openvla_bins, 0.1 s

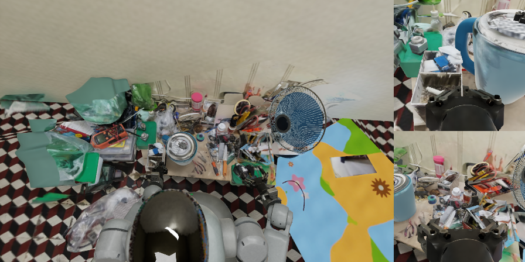R 286 209 1099, -22 -50 84, 96 -25 10, 97. L -219 193 1298, 0 -45 89, 100 2 0, 2. Camera 1368, 1 -39 -92

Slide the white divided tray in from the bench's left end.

130 140 134 129 133 135 255 128 128 128 128 128 128 69
